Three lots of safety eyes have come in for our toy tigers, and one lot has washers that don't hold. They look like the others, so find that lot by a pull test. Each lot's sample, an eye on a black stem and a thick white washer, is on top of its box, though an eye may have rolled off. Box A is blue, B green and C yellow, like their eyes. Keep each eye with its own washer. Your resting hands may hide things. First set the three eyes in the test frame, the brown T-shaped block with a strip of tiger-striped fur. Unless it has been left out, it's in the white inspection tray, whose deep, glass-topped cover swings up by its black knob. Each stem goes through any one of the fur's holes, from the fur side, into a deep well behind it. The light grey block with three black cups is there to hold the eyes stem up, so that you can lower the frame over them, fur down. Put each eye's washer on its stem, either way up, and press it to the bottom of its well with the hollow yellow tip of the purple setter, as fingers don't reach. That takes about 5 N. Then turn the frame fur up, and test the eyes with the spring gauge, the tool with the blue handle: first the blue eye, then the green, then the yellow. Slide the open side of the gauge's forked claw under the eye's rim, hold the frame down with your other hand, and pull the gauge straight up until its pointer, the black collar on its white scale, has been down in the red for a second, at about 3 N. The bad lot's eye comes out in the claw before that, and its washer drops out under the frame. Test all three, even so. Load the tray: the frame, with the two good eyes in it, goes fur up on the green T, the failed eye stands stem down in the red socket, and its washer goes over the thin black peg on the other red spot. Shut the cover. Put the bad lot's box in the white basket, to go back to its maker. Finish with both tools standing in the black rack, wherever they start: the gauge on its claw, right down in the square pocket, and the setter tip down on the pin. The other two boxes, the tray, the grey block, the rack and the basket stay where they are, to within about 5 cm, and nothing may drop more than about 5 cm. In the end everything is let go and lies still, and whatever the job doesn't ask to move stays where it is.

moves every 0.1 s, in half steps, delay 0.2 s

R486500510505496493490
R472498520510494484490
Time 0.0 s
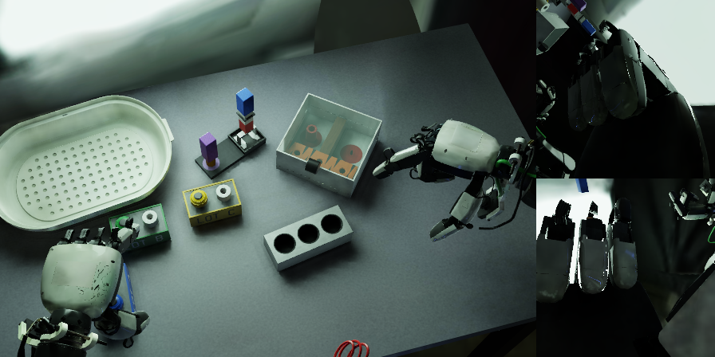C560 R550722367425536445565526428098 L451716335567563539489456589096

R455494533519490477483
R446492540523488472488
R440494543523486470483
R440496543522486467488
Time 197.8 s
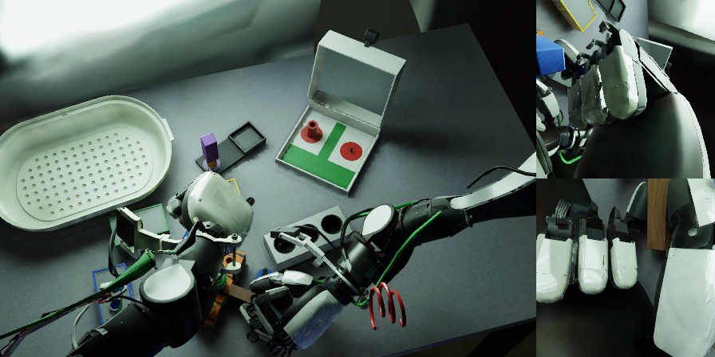C560 R491746336448582522539500592016 L472712346499600499538501592021

R504508499
R504506499
R504506499
R503506499
R504506499
R504508499
R504506499
R503506499 L503504499498502499490
R504506499 L505510498
R504508499 L504512499
R504508499 L502512501
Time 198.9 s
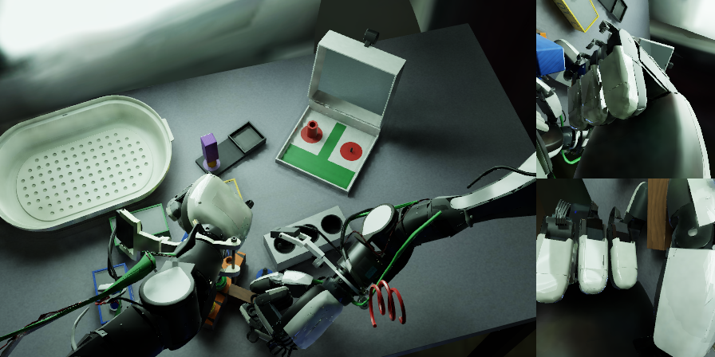C560 R491746336448582522539500592016 L473713345499600498539502592021

R504506499 L501510503
R504506499 L501510503
R504506499 L501510503
R504506499 L502510501
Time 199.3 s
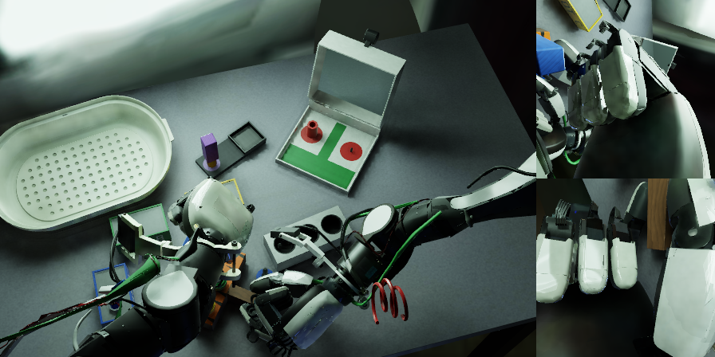C560 R491746336448582522539500592016 L473715345499600498539502592021

R504508499 L502510501
R504506499 L500500500
R504506499 L500500500500500500490
R504506499
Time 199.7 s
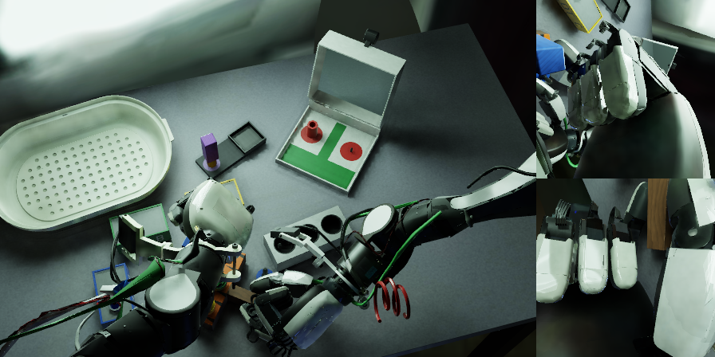C560 R491746336448582522539500592016 L472716345498600499540502592021

R503506499
R504508499
R504506499 L503500499
R504506499 L505496498498500499490
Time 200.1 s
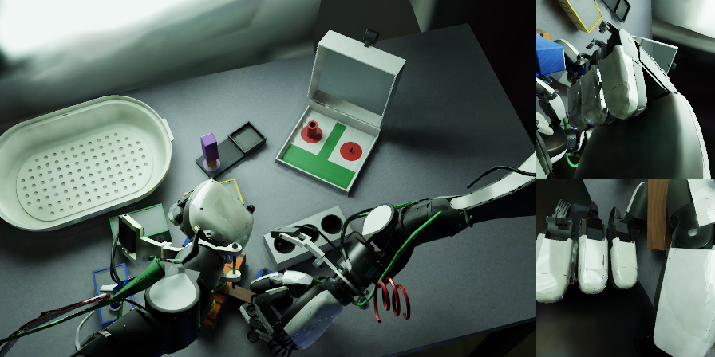C560 R491746336448582522539500592016 L473716345498600499539501592021

R503506499 L510496495
R503506499 L515498495
R504506499 L514500496
R504506499 L516498497
R504506499 L517498495
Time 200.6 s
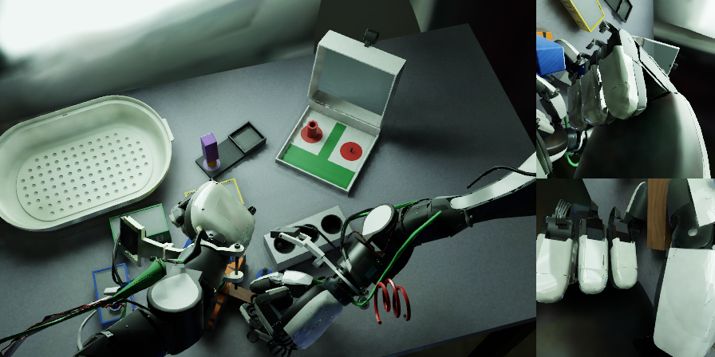C560 R491746336448582522539500592016 L474716344498600498539502592021

R504506499 L514498496
R503506499 L516500497
R503506499 L517500495
R504506499 L514500496
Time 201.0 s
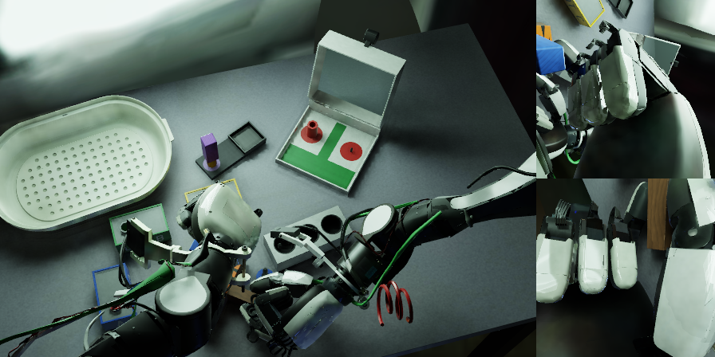C560 R491746336448582522539500592016 L475716343498600498538502592021

R504506499 L514498496
R504506499 L515498495
R504506499 L515500495
R504506499 L510500497
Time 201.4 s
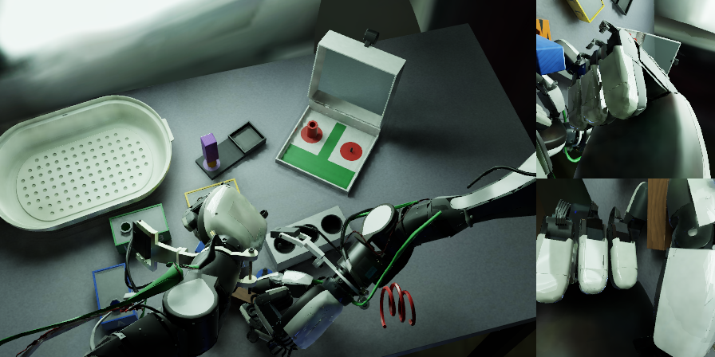C560 R491746336448582522539500592016 L478715343498600498538502592021

R504506499 L504498501
R504506499
R504508499
R504506499
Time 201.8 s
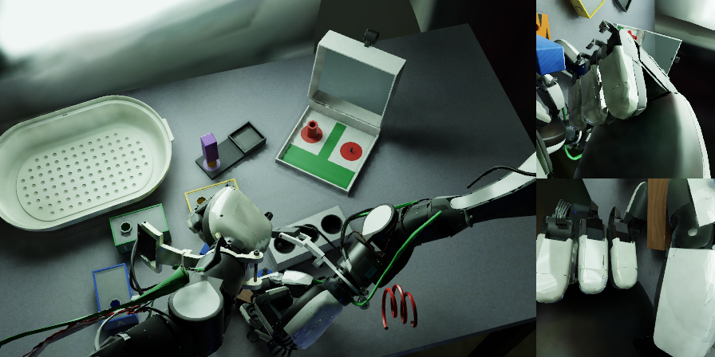C560 R491746336448582522539500592016 L479715342499600498539502592021

R503506499
R504506499
R504506499
R503506499
R503506499 L500496500
R504506499 L500492500
R504506499 L500486500
R504506499 L501482498
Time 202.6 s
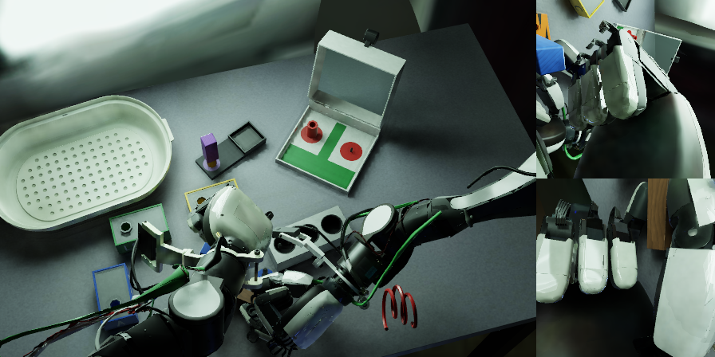C560 R491746336448582522539500592016 L479715342498600498539502592021

R503506499 L501478498
R504506499 L501478498
R504506499 L501478498
R504506499 L500478500
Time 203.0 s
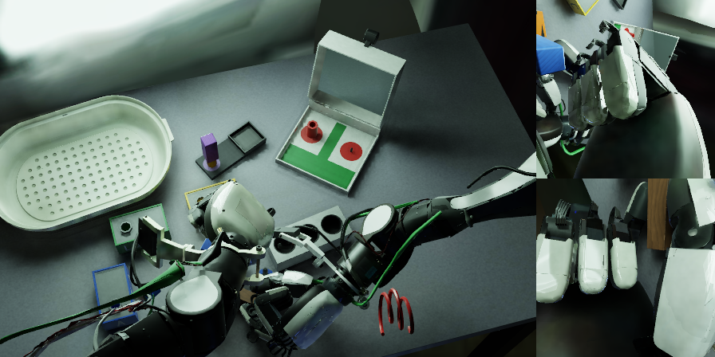C560 R491746336448582522539500592016 L479711342498600498540502592021

R504506499 L500486500
R504506501 L500492500
R504506501 L500496500
R504506501 L502496501
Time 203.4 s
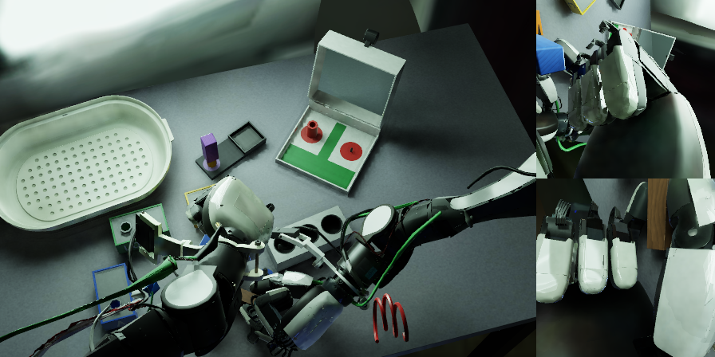C560 R491746336448582522538500592016 L479709342499600497539503592021

R504506501 L499496502
R504506501 L501496503
R503506503 L499496502
R503506503 L501496503
R504506501
R503506503
R504506501
R503506503
R503506503
R504506501
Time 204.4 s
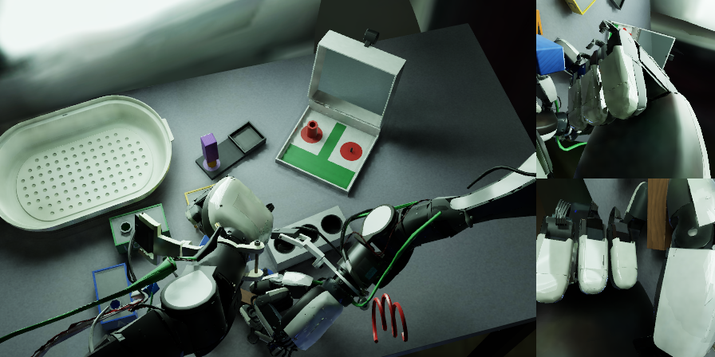C560 R491746336448582522538500592016 L479709342499600498539503592021

R504506501
R503506503
R503506503
R504506501
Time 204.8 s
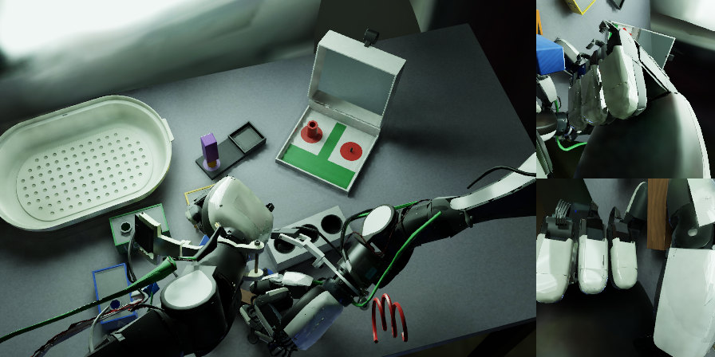C560 R491746336448582522538500592016 L479709342499600498538503592021

R504506501
R504506501
R503506503
R504506501 L498510499
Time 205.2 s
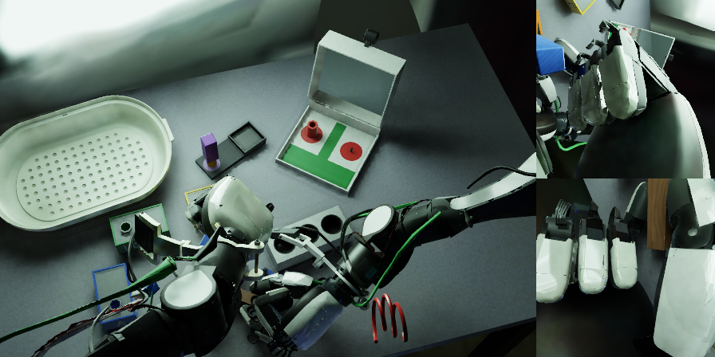C560 R491746336448583522538500592016 L479709342499600498538503592021

R503506503 L498520499
R504506501 L498528499
R504506501 L499532497
R503506503 L499526497
